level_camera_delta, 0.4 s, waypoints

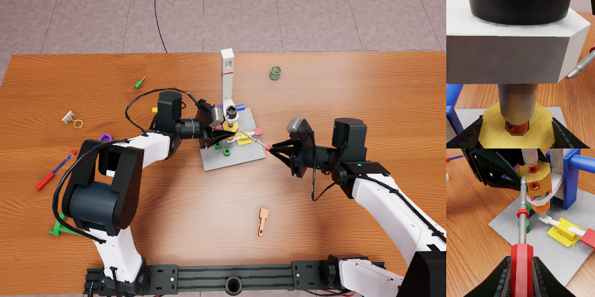R 142 641 257, -81 46 37, 52 26 81, 15. L 21 674 339, 95 26 17, 18 -1 -98, 44. Camera 795, 1 93 38, 100 -1 0

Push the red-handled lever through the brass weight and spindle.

R499506506497503498485 L501469500506503497456
